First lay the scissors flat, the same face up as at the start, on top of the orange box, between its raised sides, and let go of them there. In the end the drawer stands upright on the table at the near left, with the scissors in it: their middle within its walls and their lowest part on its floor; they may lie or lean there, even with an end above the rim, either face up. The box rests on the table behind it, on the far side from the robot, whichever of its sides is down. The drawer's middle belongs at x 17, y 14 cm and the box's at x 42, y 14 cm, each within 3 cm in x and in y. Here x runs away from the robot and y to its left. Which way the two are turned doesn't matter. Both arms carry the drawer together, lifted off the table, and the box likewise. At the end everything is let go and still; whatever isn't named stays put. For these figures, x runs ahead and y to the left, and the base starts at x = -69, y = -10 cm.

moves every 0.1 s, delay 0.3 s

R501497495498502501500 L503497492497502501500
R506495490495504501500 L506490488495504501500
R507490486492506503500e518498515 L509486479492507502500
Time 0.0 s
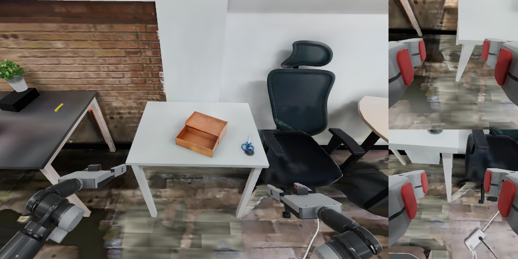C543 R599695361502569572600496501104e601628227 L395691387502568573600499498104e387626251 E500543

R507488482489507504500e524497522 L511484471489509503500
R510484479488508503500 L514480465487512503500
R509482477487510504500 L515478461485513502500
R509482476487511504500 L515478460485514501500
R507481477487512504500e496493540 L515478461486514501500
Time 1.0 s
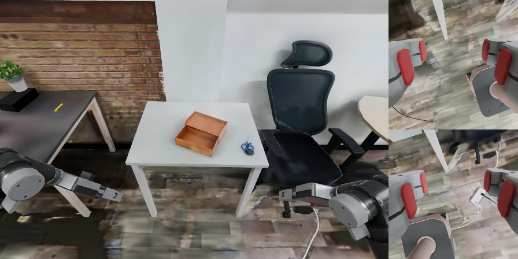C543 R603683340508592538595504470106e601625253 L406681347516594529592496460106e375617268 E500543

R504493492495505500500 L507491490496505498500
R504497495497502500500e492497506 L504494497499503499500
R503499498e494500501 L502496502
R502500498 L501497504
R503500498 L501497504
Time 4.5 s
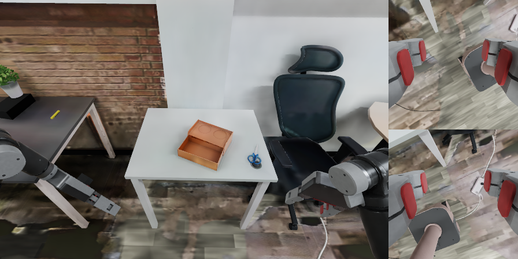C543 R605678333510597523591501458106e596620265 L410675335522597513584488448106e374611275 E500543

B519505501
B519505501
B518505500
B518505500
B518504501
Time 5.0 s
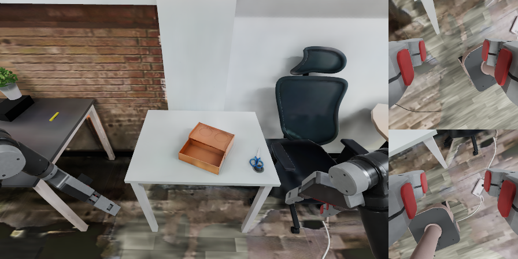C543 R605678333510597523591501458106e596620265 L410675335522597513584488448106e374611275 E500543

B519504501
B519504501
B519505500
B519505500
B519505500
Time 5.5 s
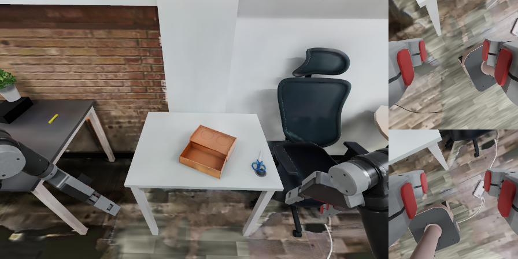C543 R605678333510597523591501458106e596620265 L410675335522597513584488448106e374611275 E500543

B519505501
B519504501
B519504500
B518504500
B518505501
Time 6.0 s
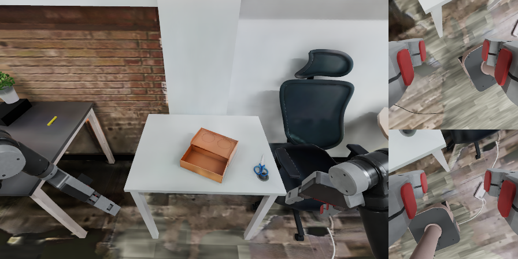C543 R605678333510597523591501458106e596620265 L410675335522597513584488448106e374611275 E500543

B518505501
B519505500
B519505500
B519504501
B519504501
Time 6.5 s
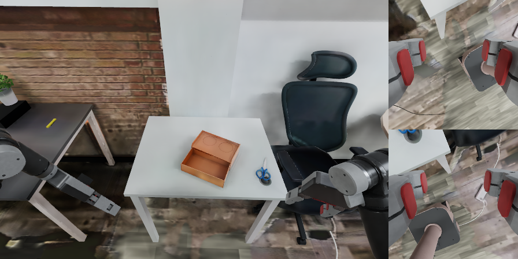C543 R605678333510597523591501458106e596620265 L410675335522597513584488448106e374611275 E500543

B519504501
B519505500
B519505500
B519505501
B518505501
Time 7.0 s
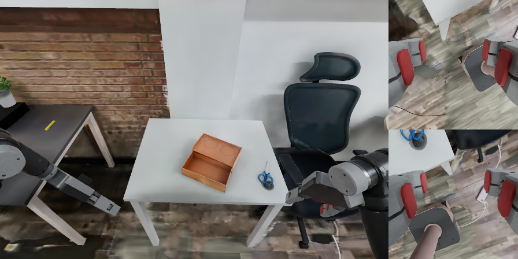C543 R605678333510597523591501458106e596620265 L410675335522597513584488448106e374611275 E500543

B518504501
B518504501
B519504500
B519505500
B519505501
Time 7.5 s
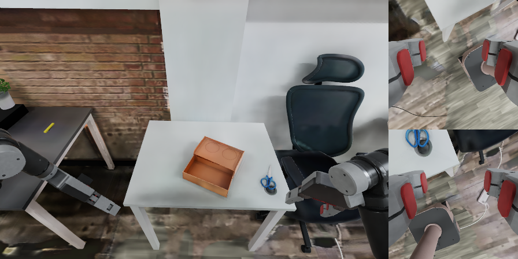C543 R605678333510597523591501458106e596620265 L410675335522597513584488448106e374611275 E500543

B519505501
B519505500
B519504500
B519504501
B519504501
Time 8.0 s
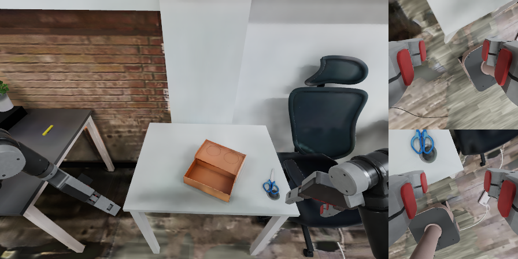C543 R605678333510597523591501458106e596620265 L410675335522597513584488448106e374611275 E500543

B518505501
B518505500
B518505500
B519505501
B519504501
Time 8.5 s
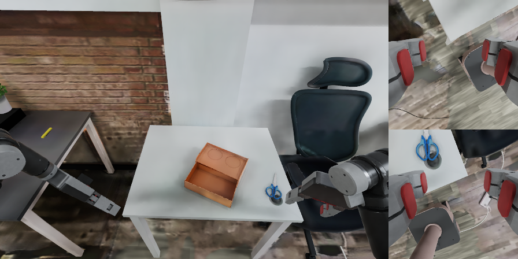C543 R605678333510597523591501458106e596620265 L410675335522597513584488448106e374611275 E500543

B519504501
B519504500
B519505500
B519505500
B519505501
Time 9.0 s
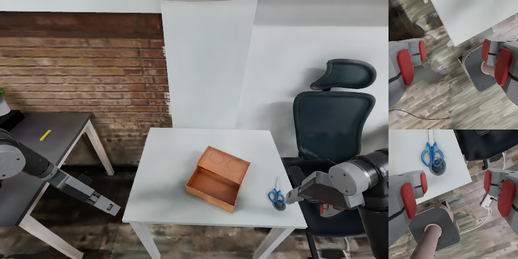C543 R605678333510597523591501458106e596620265 L410675335522597513584488448106e374611275 E500543

B519505501
B518504501
B518504501
B518504500
B519505500
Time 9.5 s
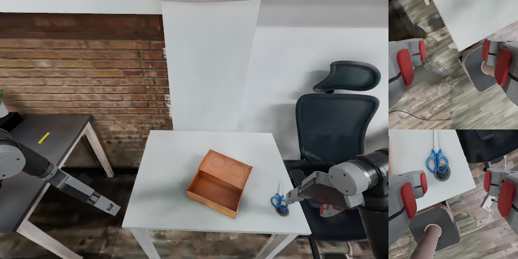C543 R605678333510597523591501458106e596620265 L410675335522597513584488448106e374611275 E500543

B519505501
B519505501
B519505501
B519505500
B519504500
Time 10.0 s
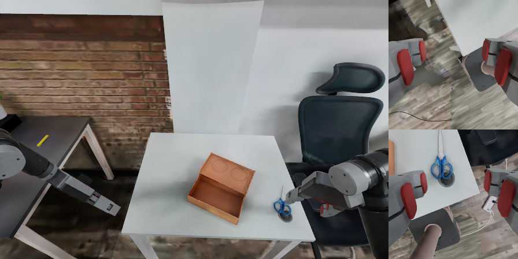C543 R605678333510597523591501458106e596620265 L410675335522597513584488448106e374611275 E500543

B519504500
B519504501
B519505501
B519505501
B518505500
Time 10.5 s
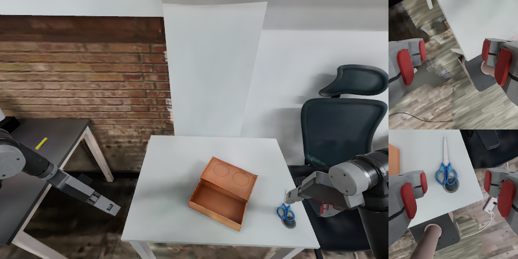C543 R605678333510597523591501458106e596620265 L410675335522597513584488448106e374611275 E500543

B518505500
B518504501
B519504501
B514503500
B509503500
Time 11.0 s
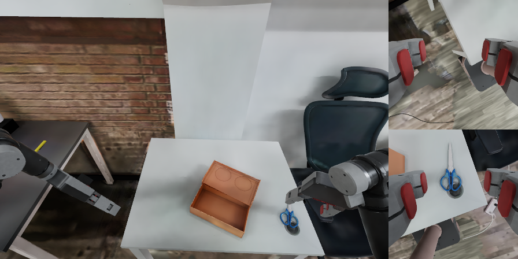C543 R605678333510597523591501458106e596620265 L410675335522597513584488448106e374611275 E500543

B505502500
hold
hold
hold
hold
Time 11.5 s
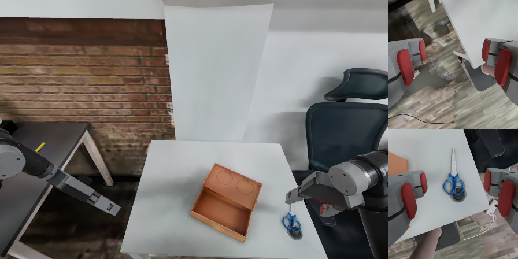C543 R605678333510597523591501458106e596620265 L410675335522597513584488448106e374611275 E500543

R498510499
R496520498
R497527496501500500500
R497530496
R498531496
R500530497
R501525498e497504489
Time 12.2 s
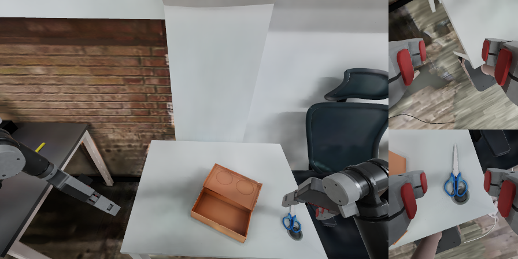C543 R603686332510596525591501458106e596623259 L410675335522597513584488448106e374611275 E500543

R501521498e496503492
R499512499
R500503499
hold
hold
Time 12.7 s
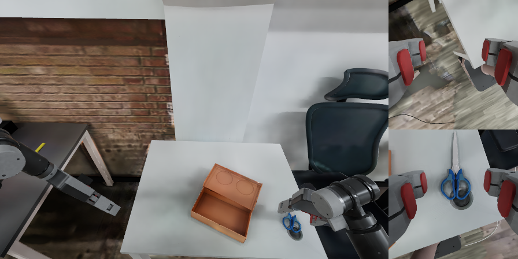C543 R604699332510596525591501458106e595626252 L410675335522597513584488448106e374611275 E500543

R499511497500499500482
R499521495500498500482
R500521494499499500506
R500517497
R500512499
R501508499
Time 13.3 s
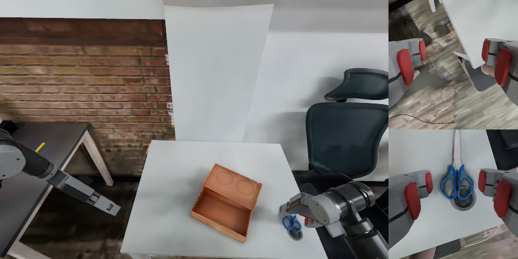C543 R603705331510596525591501459087e596627249 L410675335522597513584488448106e374611275 E500543

R500504499
hold
R500500500500500500468
R501500500500500500472
R500500500500500500493
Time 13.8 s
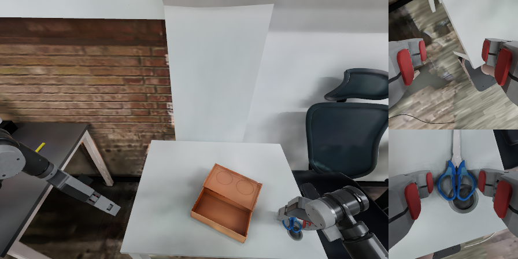C543 R603709330510596524591501459087e596627247 L410675335522597513584488448106e374611275 E500543

R499500500500500500507
R500500500500500500508
R501500500500500500505
R500500500500500500505
R500500500500500500505
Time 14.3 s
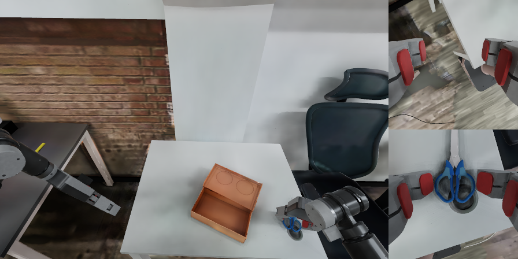C543 R603709330510596525591501459057e596627248 L410675335522597513584488448106e374611275 E500543

R500500500500500500505
R500500500500500500505
R500492500500500500505
R500484500500500500505
R500473501
R500466501
R499459502
R499455502
R499463503
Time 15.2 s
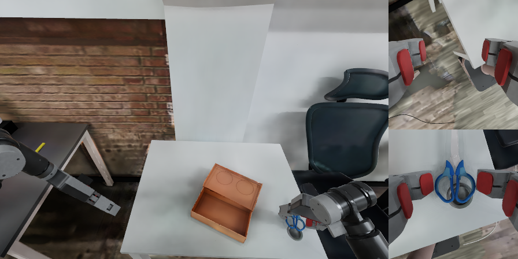C543 R604702329510597524591500459057e596626250 L410675335522597513584488448106e374611275 E500543

R499473503
R499487501
R499496502e494499502
Re494500500
hold
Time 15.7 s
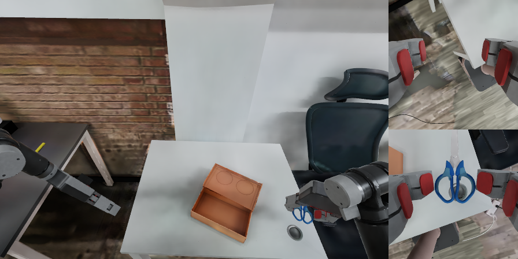C543 R604684330510597524591500459057e594623259 L410675335522597513584488448106e374611275 E500543

hold
hold
R490499504500503500500
R481499508501507501500
R467499513501511502500
R458498516501515503500
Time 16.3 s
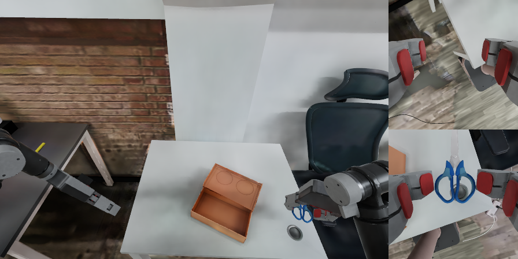C543 R603683330510596524591501458057e591623260 L410675335522597513584488448106e374611275 E500543

R449497520502517503500
R445497522502519503500
R444497522502519503500
R444497522502519503500e475477520
R444497522502518504500e480474523
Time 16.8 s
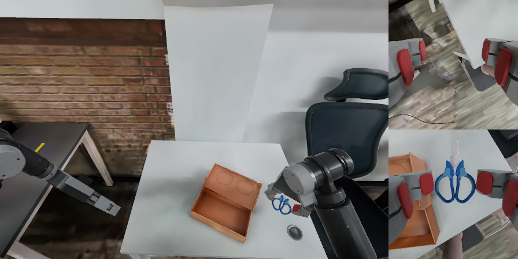C543 R583683339513596524576506435057e577618266 L410675335522597513584488448106e374611275 E500543

R447496523502518503500
R468497512501510501500e488480515 Le500499501
R490498503e504495508 Le500499501
R483499508501507501500
R482499508501507501500e496486511 Le500499501
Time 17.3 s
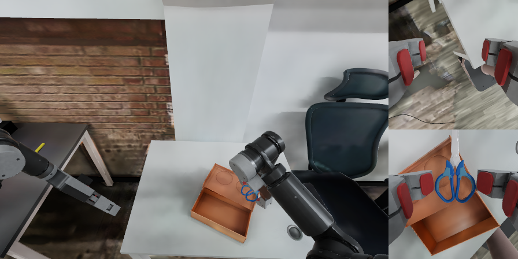C543 R555681350515596523549513414057e563605276 L410675335522597513584488448106e374611275 E500543

R492498503e504495508 Le500499501
Re508501505 Le501499501
R482499508501507501500
R476507511502509501500
R486505506501503501500e498487509 Le500499501
